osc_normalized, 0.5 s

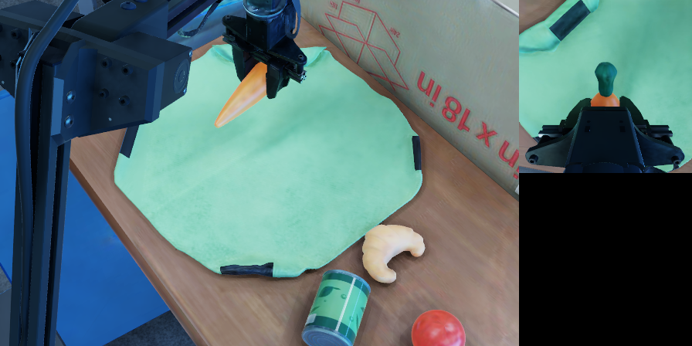R 343 201 68, 1 1 -100, 27 -96 0, 26. Camera 39 -205 590, 35 48 -80, 80 -59 0

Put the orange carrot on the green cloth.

[-0.035, 0.166, -0.128, -0.012, 0.008, -0.324, 1.00]
